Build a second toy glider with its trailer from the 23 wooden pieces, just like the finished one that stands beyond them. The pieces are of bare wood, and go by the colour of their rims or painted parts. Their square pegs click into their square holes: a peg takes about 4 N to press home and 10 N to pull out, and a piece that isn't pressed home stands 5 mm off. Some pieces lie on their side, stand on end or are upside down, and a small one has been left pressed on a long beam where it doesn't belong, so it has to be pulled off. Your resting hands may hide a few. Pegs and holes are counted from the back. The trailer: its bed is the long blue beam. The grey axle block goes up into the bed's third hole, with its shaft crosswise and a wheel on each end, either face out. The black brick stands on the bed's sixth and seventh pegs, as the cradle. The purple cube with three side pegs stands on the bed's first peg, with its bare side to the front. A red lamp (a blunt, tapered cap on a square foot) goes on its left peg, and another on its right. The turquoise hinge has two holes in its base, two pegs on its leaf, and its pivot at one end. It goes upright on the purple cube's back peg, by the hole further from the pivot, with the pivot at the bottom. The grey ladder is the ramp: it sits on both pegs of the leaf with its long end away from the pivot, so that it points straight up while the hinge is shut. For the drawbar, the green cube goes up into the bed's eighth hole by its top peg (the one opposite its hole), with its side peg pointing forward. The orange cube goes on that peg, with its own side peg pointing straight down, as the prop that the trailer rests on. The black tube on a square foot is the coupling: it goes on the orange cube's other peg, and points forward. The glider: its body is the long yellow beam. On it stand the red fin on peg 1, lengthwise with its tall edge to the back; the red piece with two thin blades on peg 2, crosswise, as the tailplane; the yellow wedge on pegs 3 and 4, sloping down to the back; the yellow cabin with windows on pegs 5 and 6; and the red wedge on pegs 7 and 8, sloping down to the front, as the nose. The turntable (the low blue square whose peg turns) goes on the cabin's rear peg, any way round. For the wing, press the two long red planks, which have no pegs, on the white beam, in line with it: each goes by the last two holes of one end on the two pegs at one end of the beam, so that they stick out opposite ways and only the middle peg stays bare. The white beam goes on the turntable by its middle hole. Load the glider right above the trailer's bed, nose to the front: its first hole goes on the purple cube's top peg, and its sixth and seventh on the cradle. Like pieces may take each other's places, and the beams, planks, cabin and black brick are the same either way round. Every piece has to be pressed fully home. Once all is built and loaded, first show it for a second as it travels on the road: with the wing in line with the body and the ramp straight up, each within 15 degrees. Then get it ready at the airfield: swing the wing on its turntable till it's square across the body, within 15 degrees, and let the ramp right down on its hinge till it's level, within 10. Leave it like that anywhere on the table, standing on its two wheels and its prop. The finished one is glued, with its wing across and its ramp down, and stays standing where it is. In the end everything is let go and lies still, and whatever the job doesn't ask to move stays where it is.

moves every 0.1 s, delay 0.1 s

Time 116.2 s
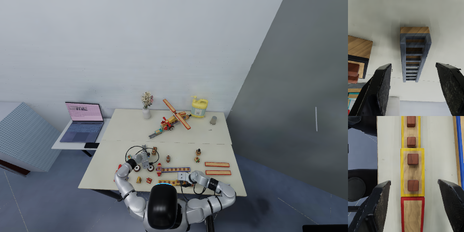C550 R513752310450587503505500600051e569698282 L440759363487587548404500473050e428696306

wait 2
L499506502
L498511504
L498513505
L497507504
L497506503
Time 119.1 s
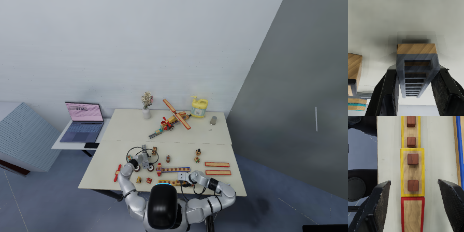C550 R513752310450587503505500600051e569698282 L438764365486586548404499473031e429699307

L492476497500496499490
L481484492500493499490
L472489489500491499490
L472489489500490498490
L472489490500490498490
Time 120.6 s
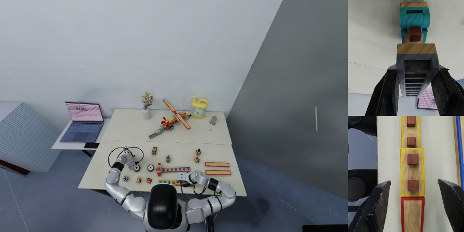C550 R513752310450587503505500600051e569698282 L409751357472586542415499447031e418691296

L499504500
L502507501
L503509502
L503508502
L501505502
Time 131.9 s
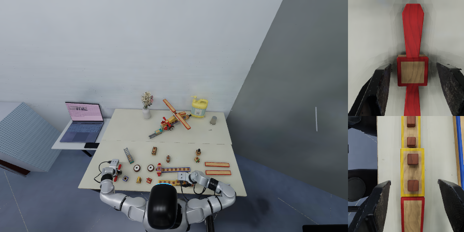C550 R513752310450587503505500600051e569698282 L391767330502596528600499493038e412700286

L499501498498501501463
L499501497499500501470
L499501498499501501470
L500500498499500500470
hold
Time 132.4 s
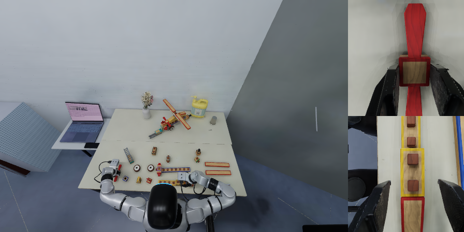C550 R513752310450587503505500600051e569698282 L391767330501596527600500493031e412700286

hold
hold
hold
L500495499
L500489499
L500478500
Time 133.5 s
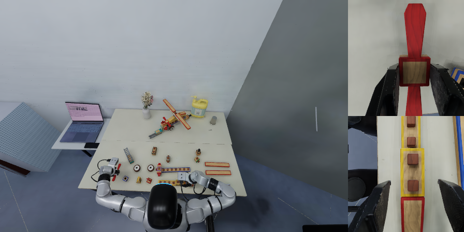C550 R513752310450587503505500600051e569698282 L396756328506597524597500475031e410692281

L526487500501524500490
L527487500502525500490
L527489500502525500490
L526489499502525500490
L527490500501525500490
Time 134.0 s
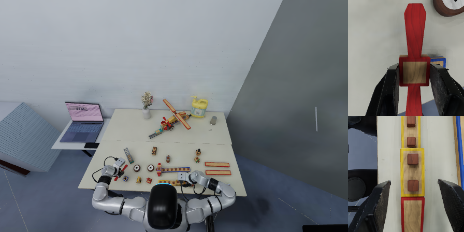C550 R513752310450587503505500600051e569698282 L406752326514597521584500446031e410688277

L526490500501525500490
L526491499501524501490
L526491499502524501490
L526491499502525500490
L526491500502525500490
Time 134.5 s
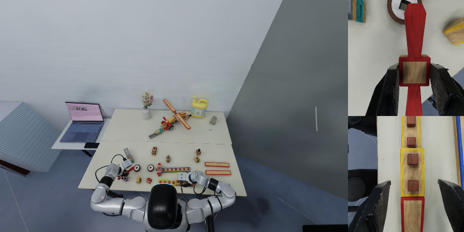C550 R513752310450587503505500600051e569698282 L416749324520597514561499420031e410686275

L526491500502525500490
L527491500502525500490
L526492500502525500490
L527492500502525500490
L528493500502525499490
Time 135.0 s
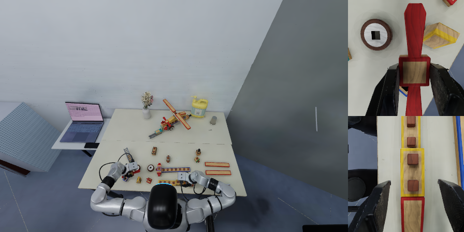C550 R513752310450587503505500600051e569698282 L426747322524597506530499404031e410686276

L528494500502525499490
L528495499502525499490
L528495499502525499490
L528495499502525499490
L528495499502526500490
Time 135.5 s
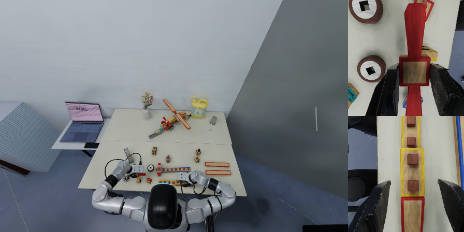C550 R513752310450587503505500600051e569698282 L438746320526597497491499400031e410688279

L528496499502526500490
L528497498501525500490e501513513
L527497498501525499490e502514514
L527496500502525499490
L526494501504525499490
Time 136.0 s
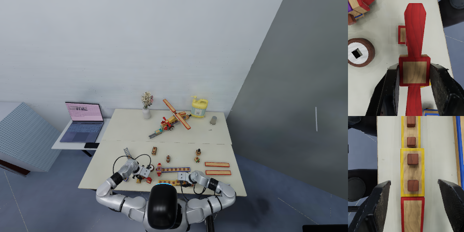C550 R513752310450587503505500600051e569698282 L447746318523596488460498408031e412693285

L526497498503525499490
L526499497502525499490
L526500497501525499490
L526501496501525500490
L525501497501524500490
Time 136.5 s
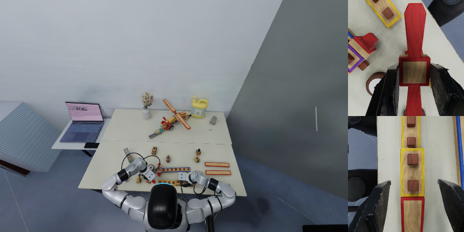C550 R513752310450587503505500600051e569698282 L458747316518596481430499429031e416696293

L525502497501524500490e514499522
L524502497500524499490e516497522
L524504495500524499490
L525507492498524499490
L525505495500524499490
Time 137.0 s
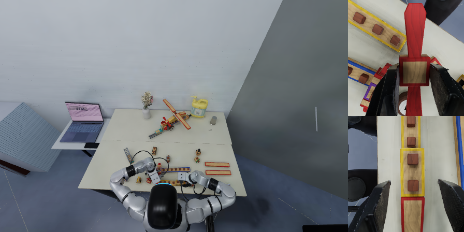C550 R513752310450587503505500600051e569698282 L470749313510596475408499460031e425698303

L525504496501525499490e523497521
L525505497501525499490e525495520
L524507496500524500490
L517506495499515499490
L514504498500513499490
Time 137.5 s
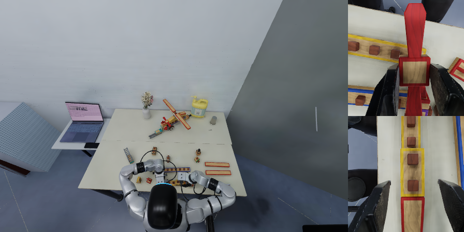C550 R513752310450587503505500600051e569698282 L478753312502596474401499489031e434698309

L514503498500513498490e516492509
L515504498500514499490e519490510
L512503497499511499490
L509505494498506498490
L507504496499504497490
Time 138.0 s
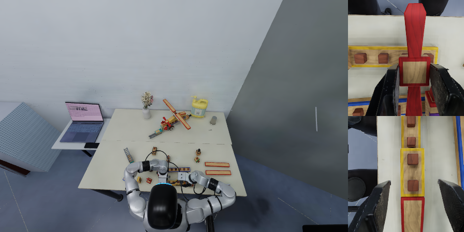C550 R513752310450587503505500600051e569698282 L481755311497597475400498503031e440697312

L505505498500502498490
L505506499e506496502
L505505498e506494503
L504502498
L505499496498502498490
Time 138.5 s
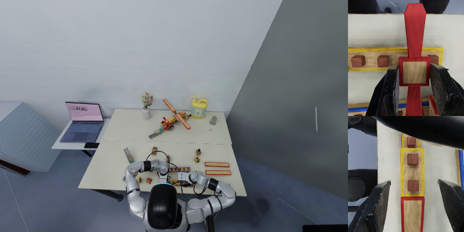C550 R513752310450587503505500600051e569698282 L481759311497597475400497504031e441697313

L506497498499502497490
L506496498499502497490
L506496497
L505496498
L504497498
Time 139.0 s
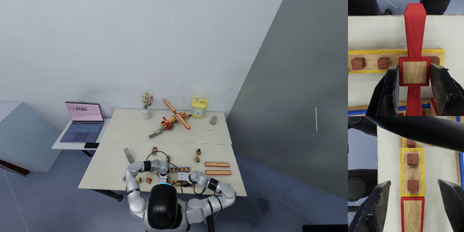C550 R513752310450587503505500600051e569698282 L482758311497597475400499505031e441697313

L503498499
hold
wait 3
L500503500
L500506500
L500506500
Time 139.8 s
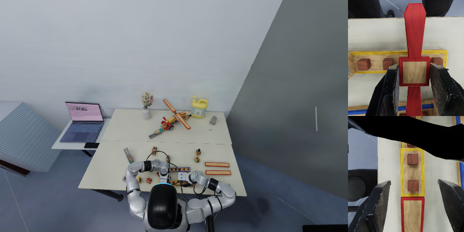C550 R513752310450587503505500600051e569698282 L483758310499596474400501506031e442697313

L498506501
L496506501
L496506501
L497504501
L497503501
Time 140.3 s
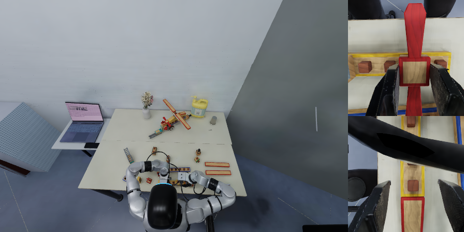C550 R513752310450587503505500600051e569698282 L483759311499597474400501506031e442698313

L497503500
L497503500
L497502500
L498501501
hold
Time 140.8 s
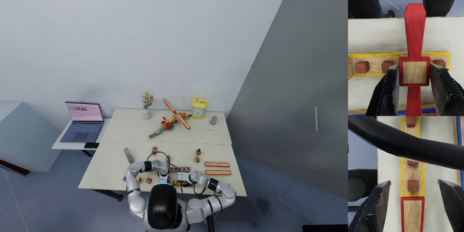C550 R513752310450587503505500600051e569698282 L483760311499597474400500506031e442698313

hold
L499501500
L499501501500499501490
L499502501
L500502501
L500502500
L500503499
L500503499
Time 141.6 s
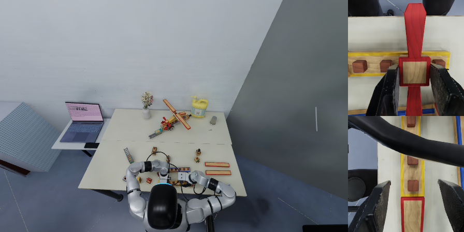C550 R513752310450587503505500600051e569698282 L482761311499597474400500504031e442699313

L500504499
L500504500
L500504500
L500503500
L500504499
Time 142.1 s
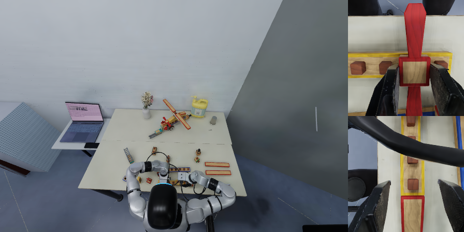C550 R513752310450587503505500600051e569698282 L482762311498597474400500505031e442699313

L500505499
L500506499
L499506499
L498507499499500502490
L498506498
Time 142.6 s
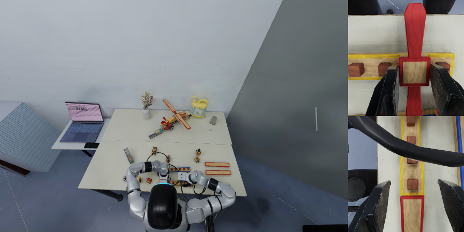C550 R513752310450587503505500600051e569698282 L482763311498597474400500505031e442700313

L498508498
L500500500500500500490
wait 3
L500501500500500500514
L500501500500500500507
L500501500500500500505
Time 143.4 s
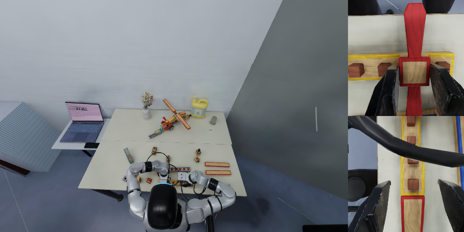C550 R513752310450587503505500600051e569698282 L482763311498597474400500506036e442700313

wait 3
L501493501
L501485501
L501477503
L502472501
L494476500497493497516
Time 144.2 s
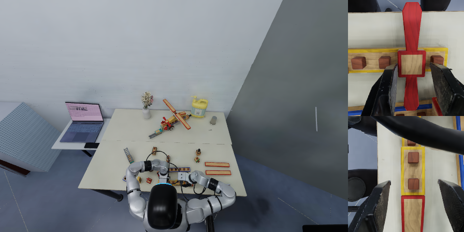C550 R513752310450587503505500600051e569698282 L482758313497597475400499505036e440697312

L486481498495486495516
L481485498494481494509
L482488496493481493500
L483489496493481493500
L483490497493481492500
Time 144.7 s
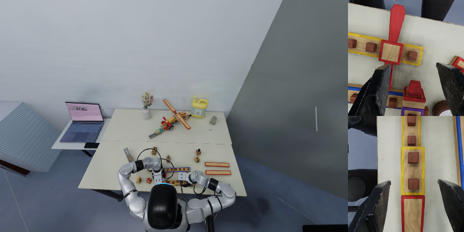C550 R513752310450587503505500600051e569698282 L472752313510595469402503478051e430693307

L483490498494481492500
L482491498494481492500
L482492499494481493500
L483493499494481492500
L482494500494481492500
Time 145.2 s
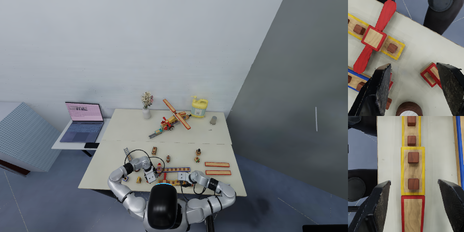C550 R513752310450587503505500600051e569698282 L462749313528590467414508450051e420692298

L481494499494480492500
L481495500494480493500
L480496500494480493500
L480497501494480493500
L480497501495480493500
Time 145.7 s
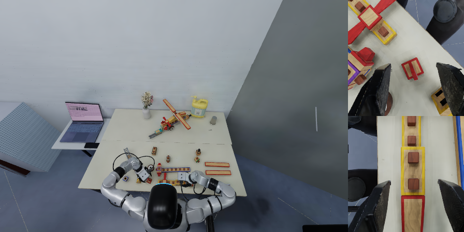C550 R513752310450587503505500600051e569698282 L452748314544584470434508426051e414691290

L480497501495479493500
L479498501495479493500
L479499502495479492500
L478500503495479492500
L479500503495480493500
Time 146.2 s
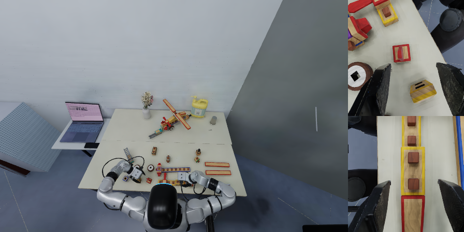C550 R513752310450587503505500600051e569698282 L443748314559578479460506409051e412691285

L481500503496483494500
L484500502497486495500
L490499502498491497500
L492500502498492498500
L492501501498493498500
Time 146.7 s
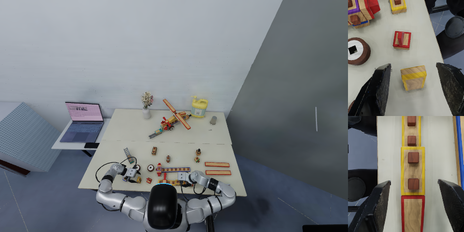C550 R513752310450587503505500600051e569698282 L437749315566573486477503403051e411693283

L490502500498491498500
L491502500498492498500
L492502501498492497500
L491502501498492498500
L494501501499495498500
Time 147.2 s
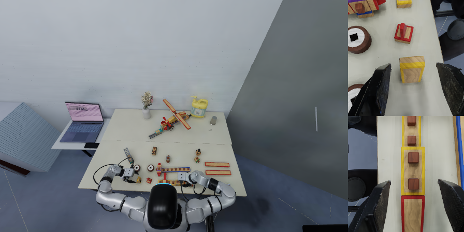C550 R513752310450587503505500600051e569698282 L434750315569572491488500401051e411694283

L497500500
hold
hold
hold
L502506499
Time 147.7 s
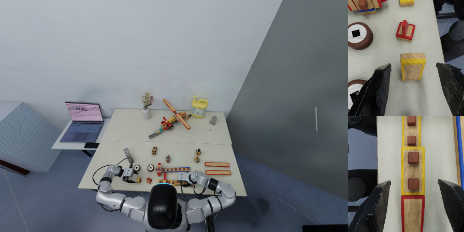C550 R513752310450587503505500600051e569698282 L433750316570571492489500401051e411695283

L504511499
L505513500
L503509499
L502508499
L502508499
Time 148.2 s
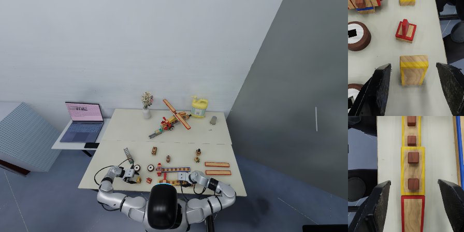C550 R513752310450587503505500600051e569698282 L435754315571570493490500400051e411696284

L503509499
L503509499
L501507499
L501506498
L501506499
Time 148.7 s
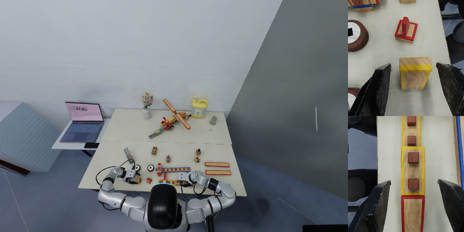C550 R513752310450587503505500600051e569698282 L437756315571570493490500400051e411698285

L501505498
L500503499
L499502499500500501460
L499501498500500501460
L499501498500500500463
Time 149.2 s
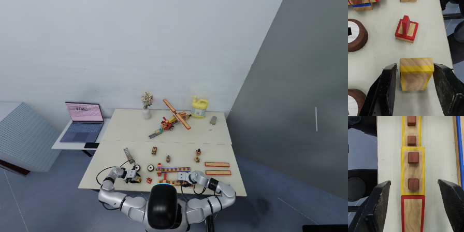C550 R513752310450587503505500600051e569698282 L437757315571570493490500400031e411698285

L499501498500500500470
L498501499500500501470
L499501500499499501470
hold
hold
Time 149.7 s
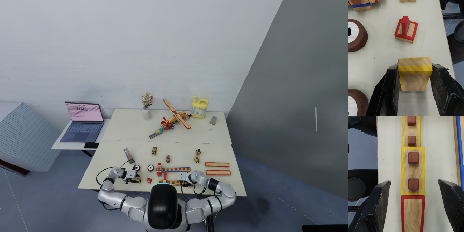C550 R513752310450587503505500600051e569698282 L437757315571570493490500400031e411698285

hold
hold
L499495499
L499489499
L500478500
L503471501
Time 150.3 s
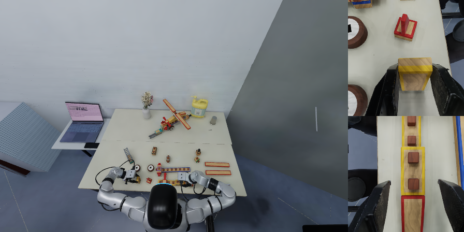C550 R513752310450587503505500600051e569697281 L436754315569572493492499400031e411696284

R508496511506500500500 L511474513498497494490
R517492523512500500500 L520480525495494488490
R521488532519499500500 L527482534493491484490
R519486533522498501500 L526480536493489483490
R515484531524498501500 L527478534492488482490
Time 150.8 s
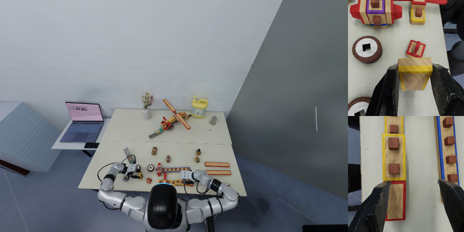C550 R520749318451586517505484599051e570694277 L443747323578562493500489401031e412695287

R513483530525498501500 L529477533492487481490
R509482528526498501500 L530476531492487480490
R508483526526498501500 L530476530492487480490
R506482524525498501500 L530476528492488480490
R506482522525498501500 L530475527492487481490
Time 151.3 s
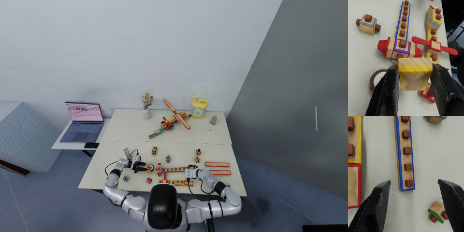C550 R525742329451574545503450586051e571689272 L455741333591540500514470406031e416698293

R504482520525498501500 L530475525492487481490
R503483518525498501500 L531475523492488480490
R500484516525499501500 L532474522493488479490
R500485514524499500500 L531473520493488479490
R498484511524499500500 L531474517492488480490e500511499
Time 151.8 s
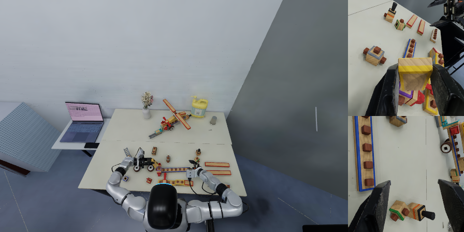C550 R526735337450553569502421562051e571689270 L466734342597519515523451416031e417701295

R495484509524498500500 L532474516492488480490e500514497
R492485506524498500500 L532470515493489479490
R491485506524499500500 L532465515495489479490
R489485504524499500500 L531468511494488479490
R488485503524499500500 L531469509493488479490
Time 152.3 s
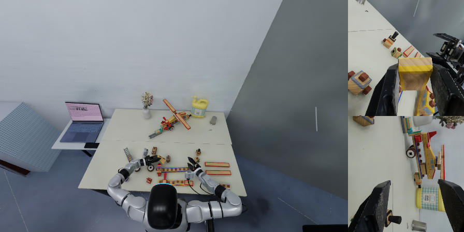C550 R523728340448525582501405530051e571693271 L478729346594500533524431432031e418708293

R487485500524500500500 L531464508495488479490
R485484498524500500500 L529459509497488479490
R483484496524499499500 L527459506497488480490
R481483495524499499500 L525461504496488480490
R478484492524499499500 L523463501495487481490
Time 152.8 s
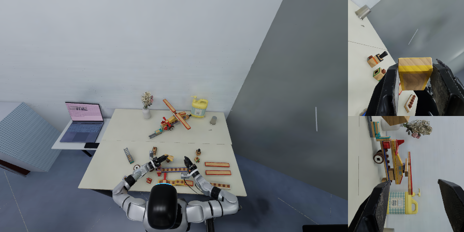C550 R516721341447496585501400496051e571703274 L491723347585485551515415449031e422723288

R478486491522499500500 L520466499496488482490
R483489491517499499500 L514472498498491486490
R487492492512500499500 L510477497499493489490e523523491
R489493492509500499500e494516499 L508481495500494492490e523522489
R488494492508499500500e494516499 L507481494501495493490
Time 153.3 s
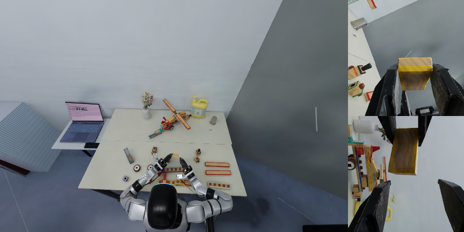C550 R508718338447477582500404474051e568712276 L499717345574477564505408461031e430733284

R490494493507499500500 L503482495503496495490
R492494495506500500500 L504484495502497494490
R492496494505500500500 L505485495501497494490e516511493
R491496493505499500500 L506485494501497494490e519511492
R491496493505499500500 L505485494501497494490
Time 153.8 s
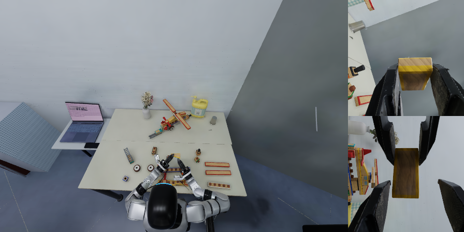C550 R505716336447471580500406466051e566717276 L501715344569476568502407464031e436738281

R494497495503499500500 L502486495503498496490
R496498496 L500487496503499497490
R498498497 L500488497503500497490
R498498498 L500489497503500497490
R498498498 L500489497503500497490
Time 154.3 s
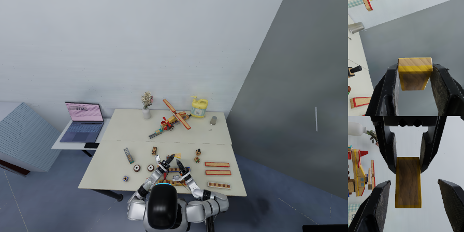C550 R504716336447470579500407464051e565718276 L501714344568475569503407464031e439740279

R498498498 L500489497503500497490
R498498498 L500490497502500498490
R498498498 L500493499
R499499499 L500497500
hold
hold
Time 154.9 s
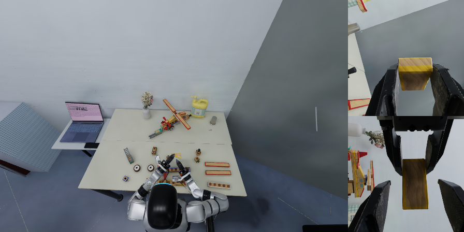C550 R503715335446469578500407463051e565718277 L501712343567473569501407462031e439740279

hold
R499497506
R498494511
R498495514499501499500
R500498511
R501498509
R501498509
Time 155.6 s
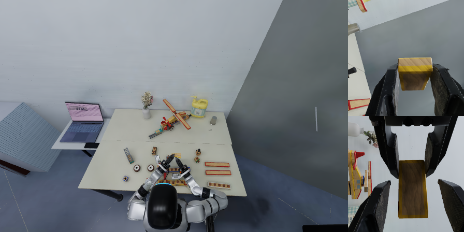C550 R502713339446469578499407463051e564718279 L501712343567473569501407462031e439740279

R501497510
R501498511
R501499508
R501499507
R501498507
